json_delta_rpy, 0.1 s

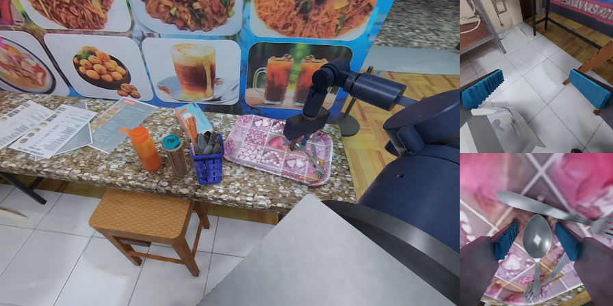R 393 -663 15, 2 0 -100, -29 -96 -1, 51. L 580 421 -158, 75 1 -66, -1 -100 -3, 91. Base. Head -42 50. Camera 133 -55 682, 48 -43 -76, -67 -74 -1

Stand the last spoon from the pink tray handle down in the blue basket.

{"right": {"grip": 0.48}}
